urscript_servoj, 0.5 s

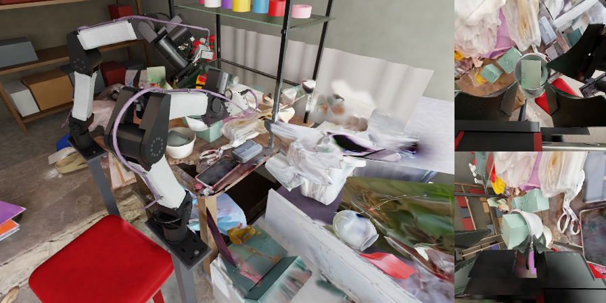R joints 21 73 51 -14 -16 54, 315 -111 419, 63 53 -57, -13 -65 -75, 6. L joints -50 113 125 -65 -8 -10, 317 -33 490, 48 -36 -80, -60 -80 -1, 63. Camera -214 -718 881, 57 55 -61, 70 -72 0
servoj([0.3604, 1.2717, 0.8866, -0.2458, -0.2766, 0.9488]) # right
rq_move(237) # right
servoj([-0.8647, 1.9749, 2.1768, -1.1359, -0.1361, -0.1662]) # left
rq_move(71) # left

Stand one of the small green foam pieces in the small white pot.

servoj([0.2375, 1.1747, 0.7780, -0.2182, -0.2532, 0.9744]) # right
rq_move(255) # right
servoj([-0.8140, 1.7922, 1.9470, -1.0805, -0.1033, -0.1212]) # left
rq_move(73) # left
